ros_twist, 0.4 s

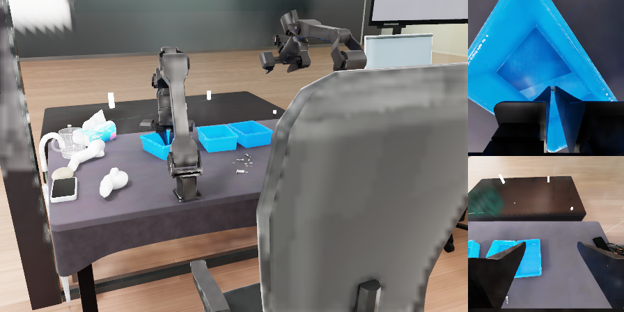R 354 -235 270, 75 -1 -66, -3 -100 -1, 85. L 372 189 26, 0 0 -100, -42 -91 0, 5. Camera -1027 516 521, 86 -36 -35, -38 -92 0

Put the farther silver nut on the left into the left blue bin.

right_twist: {linear: {x: 0.000, y: 0.000, z: 0.000}, angular: {x: 0.00, y: 0.00, z: 0.00}}
right_gripper: {position: 0.085}
left_twist: {linear: {x: -0.001, y: 0.001, z: -0.003}, angular: {x: 0.00, y: 0.00, z: 0.00}}
left_gripper: {position: 0.022}
